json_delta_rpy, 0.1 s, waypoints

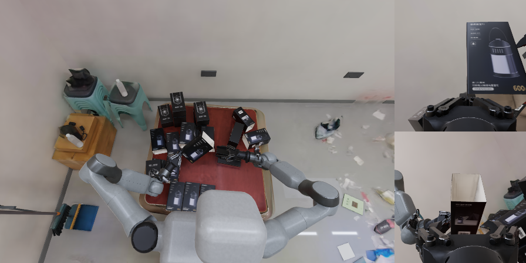R 464 -75 292, 12 99 -3, 86 -12 -49, 89. L 480 129 262, 86 -50 1, -42 -74 -53, 1. Camera 10 46 1368, 48 0 -88, 5 -100 2

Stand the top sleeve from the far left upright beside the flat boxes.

{"right": {"position": {"x": 0.3, "y": 2.5, "z": -0.7}, "rotation": {"roll": -0.6, "pitch": -0.1, "yaw": 0.0}}, "left": {"position": {"x": 1.5, "y": -10.4, "z": 1.9}, "rotation": {"roll": 0.2, "pitch": -2.2, "yaw": -2.2}, "grip": 0.00}}
